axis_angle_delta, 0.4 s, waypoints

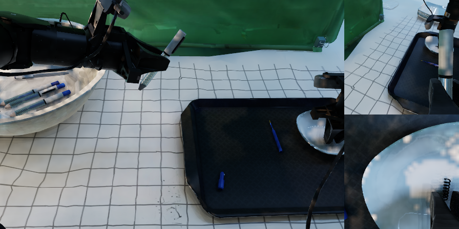R 400 -327 27, -4 0 -100, -3 -100 1, 15. L 412 59 219, 33 -87 -37, -92 -38 9, 13. Camera 9 48 518, 67 -3 -74, -1 -100 3

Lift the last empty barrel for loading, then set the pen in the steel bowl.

right position: 0.2 -0.2 -1.2; rotation: 0.41 -0.58 -0.71 0.3; gripper: 1.2
left position: 0.0 0.0 0.0; rotation: 0.44 0.34 -0.83 0.4; gripper: 0.0
